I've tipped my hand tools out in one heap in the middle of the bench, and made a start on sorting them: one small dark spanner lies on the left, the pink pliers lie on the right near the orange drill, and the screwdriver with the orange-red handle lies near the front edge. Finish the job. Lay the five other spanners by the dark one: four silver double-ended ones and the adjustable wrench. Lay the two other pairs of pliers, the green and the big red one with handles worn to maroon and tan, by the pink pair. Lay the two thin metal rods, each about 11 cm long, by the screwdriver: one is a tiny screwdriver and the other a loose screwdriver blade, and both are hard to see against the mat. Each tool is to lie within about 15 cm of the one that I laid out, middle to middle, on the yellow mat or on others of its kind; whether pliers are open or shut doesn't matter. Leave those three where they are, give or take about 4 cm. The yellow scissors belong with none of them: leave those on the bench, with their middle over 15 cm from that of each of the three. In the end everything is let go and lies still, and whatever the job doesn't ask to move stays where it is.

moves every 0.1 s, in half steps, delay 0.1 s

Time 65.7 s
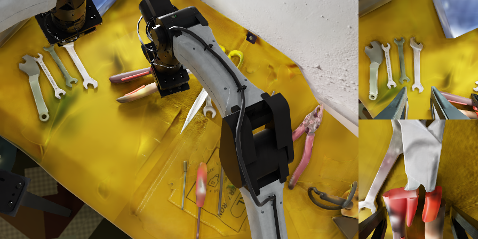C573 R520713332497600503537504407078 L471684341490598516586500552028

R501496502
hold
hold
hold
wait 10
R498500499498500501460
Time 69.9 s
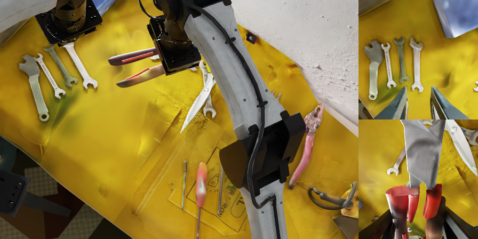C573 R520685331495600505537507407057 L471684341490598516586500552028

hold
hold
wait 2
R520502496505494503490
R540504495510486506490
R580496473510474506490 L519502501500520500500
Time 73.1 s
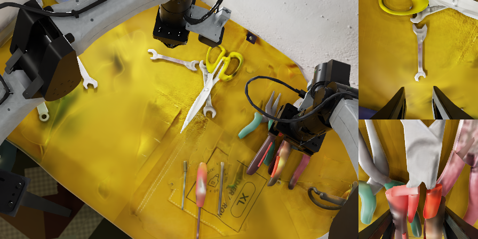C573 R589709297494600500588505452057 L524690345509600501479503402033

R497498497 L504502491
R497498497 L501502496
hold
hold
hold
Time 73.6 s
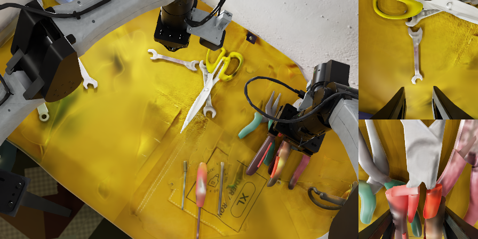C573 R588709297494600499588505452057 L524690344510600499478501403033

hold
L499496502
L499496502
L499494502
L501492502
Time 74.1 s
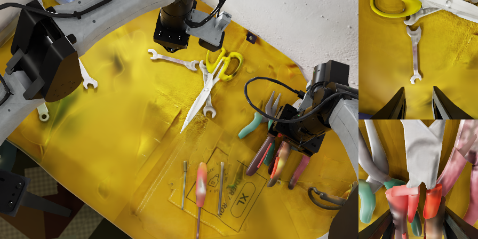C573 R588709297494600499588505452057 L524691343509600498478500403033

L501492502
R501498502502500499516 L515516508505498496493
R501498502502500499516 L527540515508498492493
R498468486494500502515 L529562515507498494490
R494442471488500503500 L529570513507496494494
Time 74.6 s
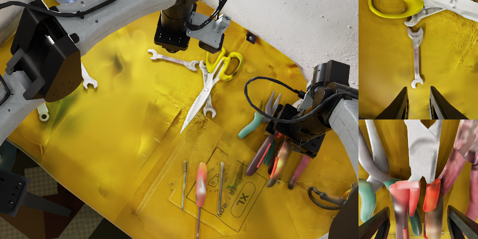C573 R588708297494600499588505452072 L525696344509600498477500403025

R495400476488500503500 L528564511507496494500
R499372490 L519570507
R502382508502500499500 L514562506502498499500
R503408512506500500500 L510554506
R500454500 L508546506
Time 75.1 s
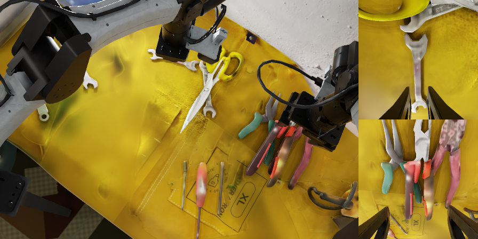C573 R588690297494600500588505452072 L526706344510599499478501403021

R499484496 L499554498497498505500
L499544496498498507500
L501534498497498505500
R502498506 L499534498497498505500
R502498508 L499532498497498505500
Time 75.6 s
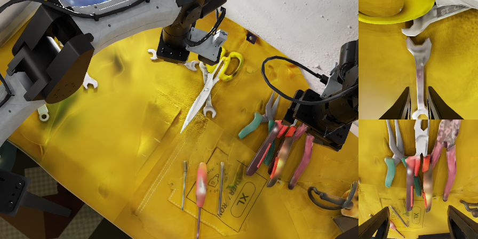C573 R588684296494600499588505452072 L528709344511599500478503403021

R502498508 L498532499497498505500
R504500507 L498532499497498505500
R503502503 L498528499497498505500
R503504503 L498518499
R501504502 L500506500
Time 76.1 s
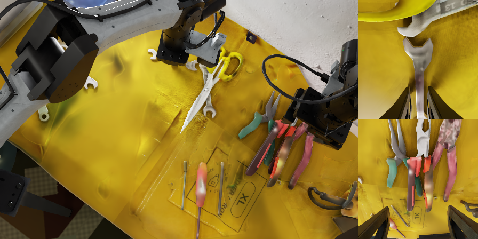C573 R588684297493600500588506452072 L527713344510600499478501402021

R501504502
R501504502
R501504502
hold
hold
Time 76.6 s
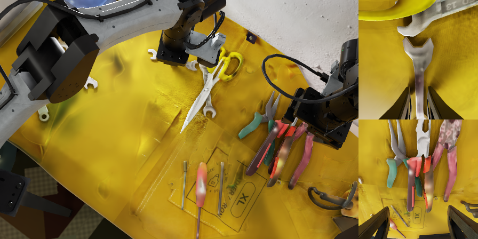C573 R588684297493600500588506452072 L527713344510600499479501402021

hold
hold
L500502500500500500478
L500502500500500500478
L501502502500500500492
L501502502500500500492
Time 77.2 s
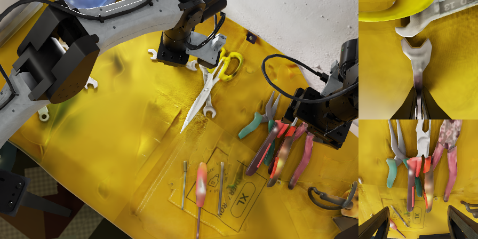C573 R588684297493600500588506452072 L527713344509600499478501402008

L501502502500500500492
L493484498499500502492
L488468493497500505492
L483442492497500505492
L479416491
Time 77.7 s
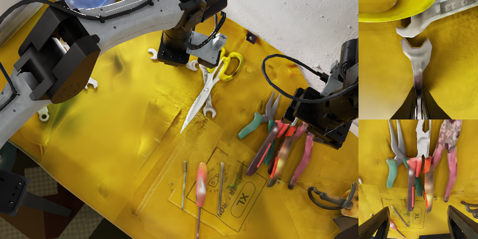C573 R588684297493600500588506452072 L527712344508600499478500402008

L476386490
L474366489
L484362496503500495492
L490374501506500492492
L486416496
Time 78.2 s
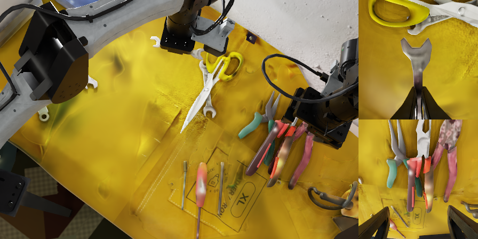C573 R588684297493600500588506452072 L528696344511599501478503402008

L481450491
L478476489
L481484491
L486482494
L489482497
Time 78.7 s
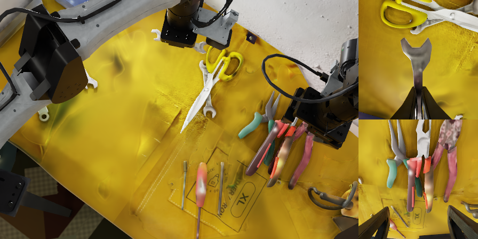C573 R588684297493600500588506452072 L527690344511599501478503402008

L491482498
L496482501
L499482504
L499482502
L501482502
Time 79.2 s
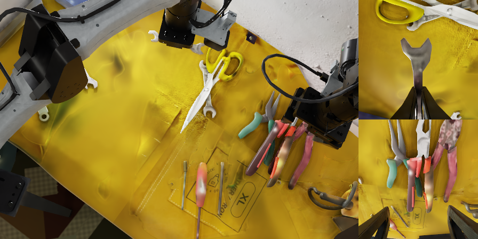C573 R588684297493600500588506452072 L526690343509600500479502402008

L501484502
L502486501
L502490501
hold
hold
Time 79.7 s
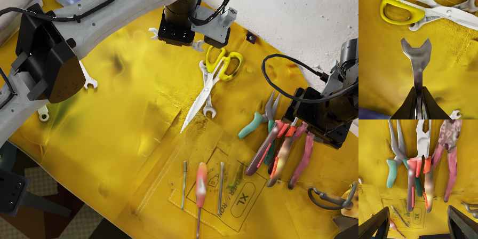C573 R588684297493600500588506452072 L526687344511599501479503402008

hold
L481504505503514497492
L462508511504528493492
L417512507503548497492
L395508511505562495492
R483504515499500498500 L381512506503574497492
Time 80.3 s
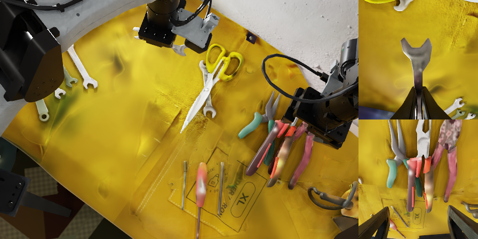C573 R588684297493600500588506452072 L515689343508600498466501406008

R467506530 L375520500502580499492
R438510553499500496492 L381526498500586500492
R417510565498502494492 L383532498500592500492
R406512572498506494490 L413550502501576498492
R408512572498510492494 L439566505503560497492
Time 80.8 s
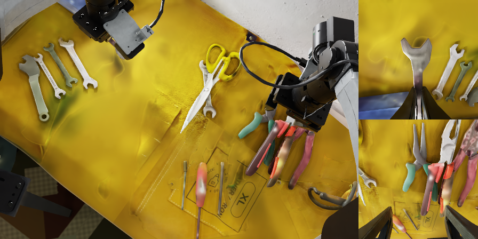C573 R577685306494600499590505456064 L487692344505600496429500429008

R411512569498512492491 L475588501503538497492
R414514564495514491493 L493600498501524498492
R415514559493512491491 L501586496499514498492
R416514557493512491494 L501572496496508499492
R434512546494512493495 L497564490492504502492
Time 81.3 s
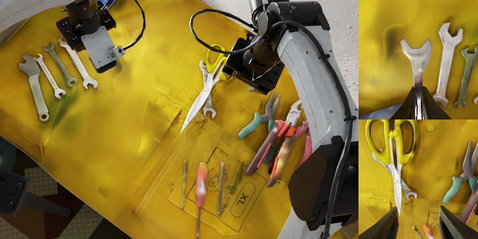C573 R557688324496600501589504455050 L481704344506600497417503445008

R450510535496510493500 L493566483489502505492
R479506512494510493500 L490558478487500506492
R497504497494508493500 L490548480487500506492
R504504486494506493500 L493538481489500505492
R506504486494504493500 L493536481487500506492
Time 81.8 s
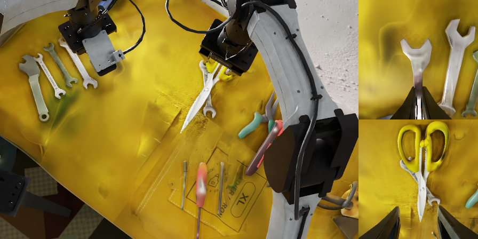C573 R548689332497600501588503453047 L481708345506600498416504446008

R505504488496504495500 L490536480487500506492
R505504488496504495500 L490536480487500506492
R504504491 L491530482489500505492
R502504491 L494518487492500502492
R500504492 L500506492
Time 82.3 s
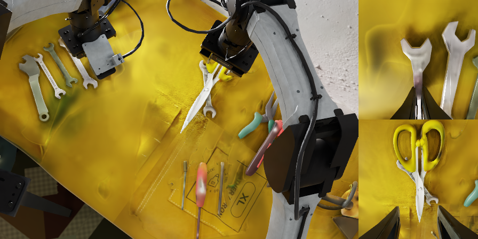C573 R548689331499600500587501451047 L480712343504600494416500446008

R500502494 L501502496
hold
hold
R501496502
R501496502
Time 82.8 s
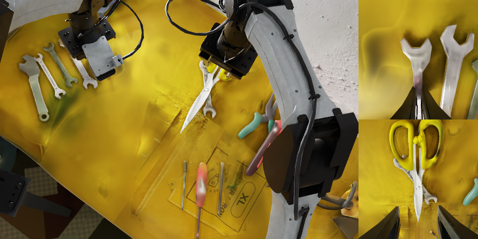C573 R548690330500600499587500451047 L480712342504600493416499446008

R501496502
hold
R501496502
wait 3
R496520509505498503493 L500500500500500500516
R495544518509496504493 L500500500500500500516
R496566516509496504491 L493478491497500503513
R496570516509496504494 L486456481491500507500
R494562516511496503500 L486418481491500507500
R495554518511496503500 L492382488495500504500
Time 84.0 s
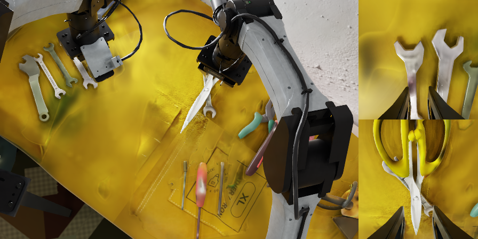C573 R549702328500600497587498451036 L478711341501599489416495446023

R496544516509496504500 L498360499502500499500
R496536514507498502500 L500352500
R496530509 L501376504507500496500
R497530505501498502500 L504402505507500496500
R499524502 L499438498
